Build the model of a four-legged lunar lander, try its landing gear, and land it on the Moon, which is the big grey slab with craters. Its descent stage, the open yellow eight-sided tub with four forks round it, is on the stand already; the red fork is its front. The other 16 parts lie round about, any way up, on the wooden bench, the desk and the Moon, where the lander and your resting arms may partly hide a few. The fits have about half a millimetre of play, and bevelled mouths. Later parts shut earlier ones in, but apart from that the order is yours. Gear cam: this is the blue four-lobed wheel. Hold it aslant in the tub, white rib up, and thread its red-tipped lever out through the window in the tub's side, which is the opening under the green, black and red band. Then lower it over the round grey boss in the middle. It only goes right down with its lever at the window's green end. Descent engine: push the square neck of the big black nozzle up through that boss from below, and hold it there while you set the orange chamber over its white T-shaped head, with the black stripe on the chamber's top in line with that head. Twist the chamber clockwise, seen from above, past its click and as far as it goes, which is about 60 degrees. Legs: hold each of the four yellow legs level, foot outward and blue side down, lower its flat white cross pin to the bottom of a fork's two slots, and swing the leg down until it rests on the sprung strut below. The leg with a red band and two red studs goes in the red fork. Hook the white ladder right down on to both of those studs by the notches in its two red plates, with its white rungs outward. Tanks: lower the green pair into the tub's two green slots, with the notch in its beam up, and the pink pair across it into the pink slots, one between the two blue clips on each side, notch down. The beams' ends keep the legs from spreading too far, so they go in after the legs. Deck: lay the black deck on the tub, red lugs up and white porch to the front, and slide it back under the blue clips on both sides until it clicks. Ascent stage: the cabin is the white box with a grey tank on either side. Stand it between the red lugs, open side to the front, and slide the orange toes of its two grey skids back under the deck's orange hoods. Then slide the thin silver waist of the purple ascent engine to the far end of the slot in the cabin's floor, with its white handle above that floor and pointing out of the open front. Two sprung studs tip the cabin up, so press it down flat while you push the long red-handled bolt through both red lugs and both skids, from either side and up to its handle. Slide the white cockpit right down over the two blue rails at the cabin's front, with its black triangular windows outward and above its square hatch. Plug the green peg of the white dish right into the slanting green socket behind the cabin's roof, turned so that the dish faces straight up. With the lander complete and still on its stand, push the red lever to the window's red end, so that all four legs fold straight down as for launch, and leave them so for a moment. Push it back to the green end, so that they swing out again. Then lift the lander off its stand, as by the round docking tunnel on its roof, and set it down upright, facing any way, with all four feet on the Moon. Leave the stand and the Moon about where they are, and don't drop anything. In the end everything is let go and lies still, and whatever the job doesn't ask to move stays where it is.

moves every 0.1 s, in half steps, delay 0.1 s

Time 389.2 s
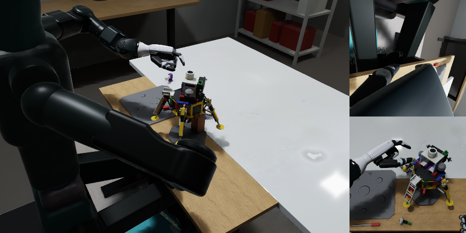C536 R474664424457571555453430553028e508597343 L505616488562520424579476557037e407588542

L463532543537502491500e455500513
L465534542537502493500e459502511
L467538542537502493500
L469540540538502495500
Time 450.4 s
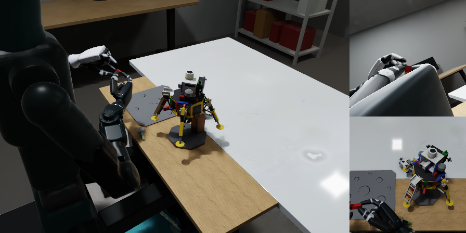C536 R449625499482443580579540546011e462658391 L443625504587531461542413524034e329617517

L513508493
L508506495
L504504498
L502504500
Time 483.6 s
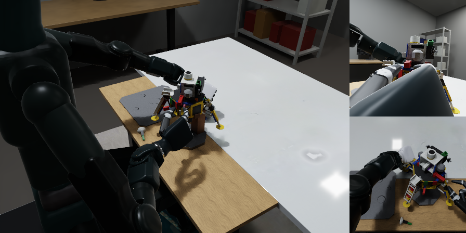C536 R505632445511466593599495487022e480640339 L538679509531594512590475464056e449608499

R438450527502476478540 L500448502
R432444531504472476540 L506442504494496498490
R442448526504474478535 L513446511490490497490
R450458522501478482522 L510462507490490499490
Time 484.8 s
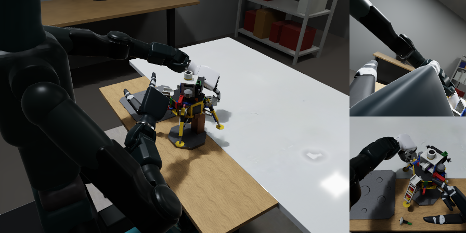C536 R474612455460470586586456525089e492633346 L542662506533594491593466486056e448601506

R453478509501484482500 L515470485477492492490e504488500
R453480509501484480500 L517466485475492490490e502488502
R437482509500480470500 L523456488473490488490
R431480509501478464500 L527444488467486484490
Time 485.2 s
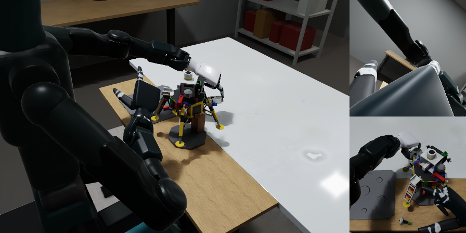C536 R463609456445478581574442534089e495631349 L545657500539589475591460499056e448601506

R435482509503478464500e517494537 L527438486465488481490
R439488510503480464500e513498537 L525438490463488481490
R439492508503482464500 L521440491463488481490
R445498508501482462500 L518440495463488481490
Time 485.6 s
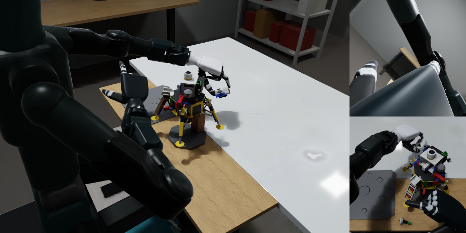C536 R451608458432495573552426543090e499629355 L550645498552575459585451518056e447601507

R453500511501484462500 L516438499465488481490
R461504513501488460500e511496541 L514438505465486479490
R465506513503490460500e505504542 L510436507463486479490
R467510514503490464500 L503440512463488481490
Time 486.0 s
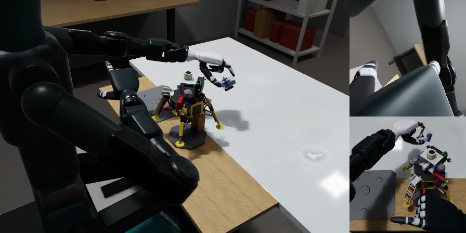C536 R443610460428516567525415547090e502626363 L553633497564556448576447537056e445603510

R471514516501492462500 L501440518463486481490
R480512521501496460500 L498442522463486483490
R488510523503498460500e505500546 L494444522463486483490
R494510526503500460500e499504546 L490446527465486483490
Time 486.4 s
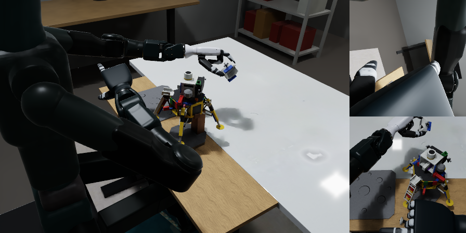C536 R440614463434536566500412547090e505624370 L554621499575534443566450557056e441606513

R496512528503500462500 L484450529463486485490
R502510530503502462500 L478456532463486485490
R507506535505504460500e502492550 L474460532463486485490
R513502537505506460500e498496550 L469468534461486489490
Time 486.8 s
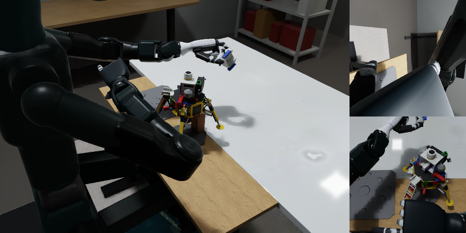C536 R442617469448551569477415546090e506623378 L551611504582511445555460574056e436611516

R517502539505508462500 L463470533461486491490
R521496540507510464500 L456476531461488491490
R525492542507512464500 L450482528461488491490
R529490542507514462500 L442494528460488493490
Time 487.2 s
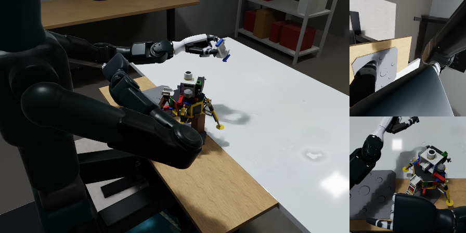C536 R449617477473560575457422546090e506620387 L543605510588489453545482588056e427620518

R529486542509514463500 L436500523460490495490
R529480540508512467500 L429508517460492497490
R529478540508514469500 L423512510462494497490
R518484529508510477500e494496532 L445512506476496498490
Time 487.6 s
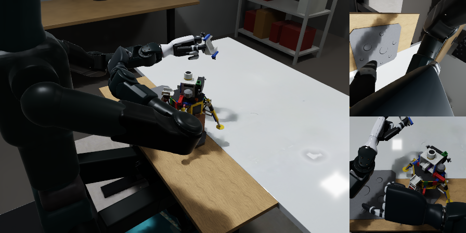C536 R455615484494559580446430547090e507617394 L532604512589477462540502592056e419628518

R510484525505506480500e492500527 L446514502478498498490
R518480527508510479500 L434512497472498496490
R522482526508512479500 L432512497472496496490e441524508
R518480525507510480500 L430518497472496496490e437518511
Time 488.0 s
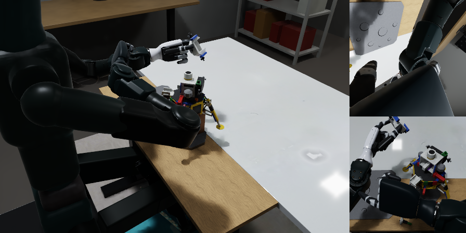C536 R460611489509554584440436548090e506615399 L520606511589468468539518590056e409636517

R518480525508510479500 L426512493478498494490
R518476525510510477500 L423510490476500494490
R516476523510510477500 L422512494473498492490
R516476523510510477500 L420508498473494490490e430518497
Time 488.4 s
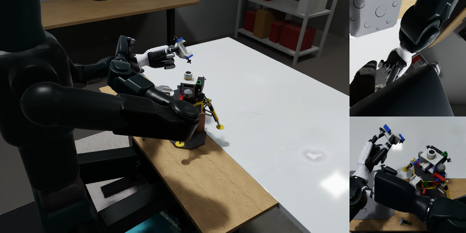C536 R465606493524545586435442549090e505613403 L507607509588459475539531586056e397640517

R514476523510510479500 L422506498475494488490e432512499
R514474523510510477500 L424506500479496488490
R510474523512508477500 L425504507477492486490
R509478519510508479500 L431504509479492488490
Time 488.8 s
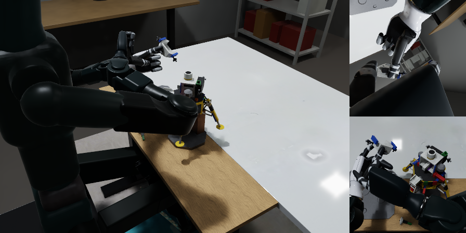C536 R469601497536533587430448549090e504611407 L492607509584447486540541582056e385644514

R503488512505504486500e501480514 L457504507486494493490
R503494512503502492500e503480512 L465502507490494493490
R507492513502502494500 L465496509491492491490
R507494513502502494500 L465498509491492491490
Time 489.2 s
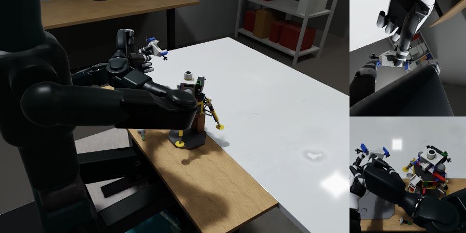C536 R470599499541527587427452549090e504609409 L483607510581442494539546580056e377647510

R503496510 L471500508492494493490
R501498510500500496500 L477500506494496494490
R499498508 L481498507494496494490
R499498508502500496500 L484498505494496496490
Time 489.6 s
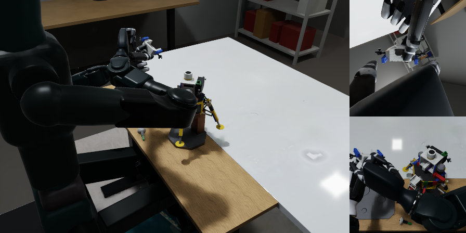C536 R472598501543525587427454550090e504608409 L478607512578438499538548579056e373649507

R497498508 L484496503496496496490
R497500508 L484496505496496496490e490512477
R498500506500500498500 L486496505496496496490e490512477
R498500504 L490498501
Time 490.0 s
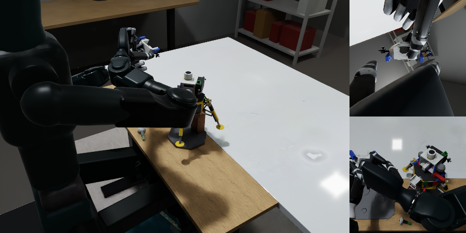C536 R472598502544523587426454549090e504608410 L475606513577436503537548579056e371650505

R498500504 L496498500
R498500504
R498500504
hold
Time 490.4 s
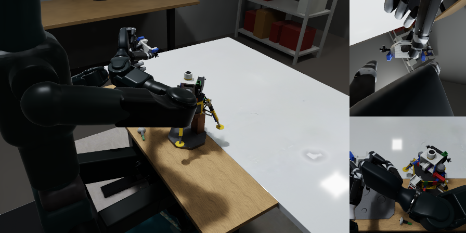C536 R472598502544523587426454550090e504608410 L474607513577436504537549579056e371651503

hold
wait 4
R502502504
R505504510
R507504513502500500500
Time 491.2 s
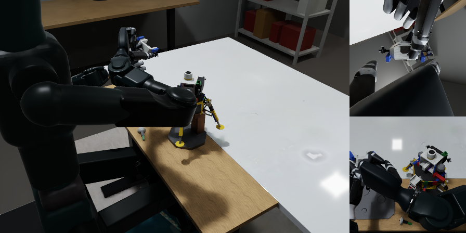C536 R472598503544523587426455549090e504608411 L474606513576435504537549579056e371651503

R507504513
R507506511
R507506513
R507504513
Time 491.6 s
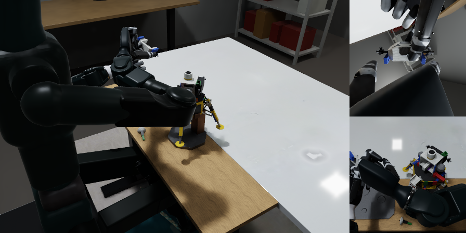C536 R473598505544522587425455549090e504608411 L474606513576435504537549579056e371651503

R507504513502498500500
R503502508
R508506507
R507506509
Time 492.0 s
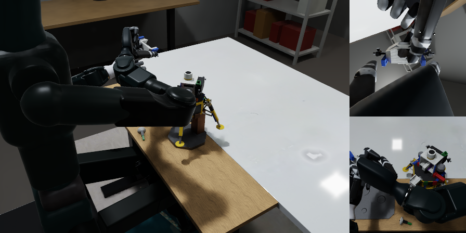C536 R474598508543520588424455547090e504608411 L474606513576435504537549579056e371651503

R509506511
R504504506
hold
hold
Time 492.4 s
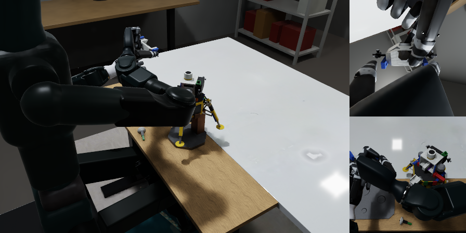C536 R475599509543521588425455548090e503608411 L474606513576435504537549579056e371651503

hold
R502500500500500502460
R502500500500502502460
R500502498500500502460
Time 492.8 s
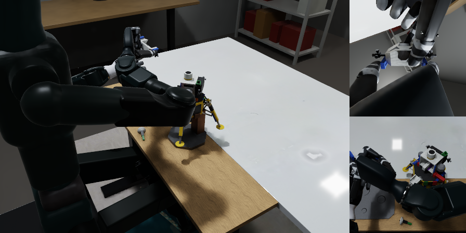C536 R475599509543521588425455548080e503608412 L474606513576435504537549579056e371651503

R500502500500500502460
R502502500500500500460
hold
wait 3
L500500500500500500523
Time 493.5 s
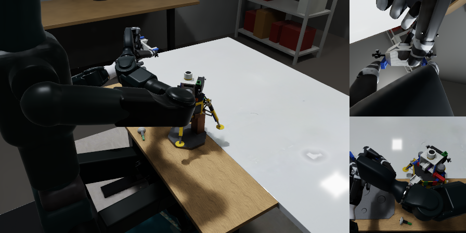C536 R475599509543521588425454548080e503608412 L474607513576436504537549579056e371651503

L500498500500500500523
L500498500500500500517
L500502500500500500505
L482514501
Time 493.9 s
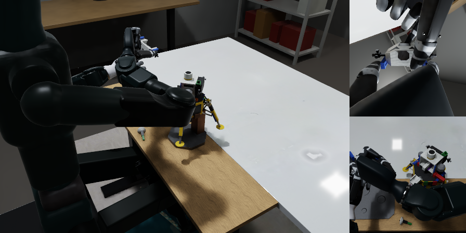C536 R475599509543521588425454547080e503609411 L474606513576435503538549579066e370651503

L466524501
L449536490498502502500
L439540479496502500500
L447536480
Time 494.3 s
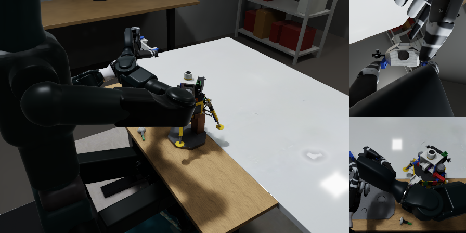C536 R475599509543521588425454547080e503608412 L467609511574433504540548578067e363651500

R508494497491504507490 L448534474496502502500
R517490493485506515490 L440528468496502500500e431502431
R519476491485506515490 L435528463496502500500e426500416
R512480495493504508490 L457524481
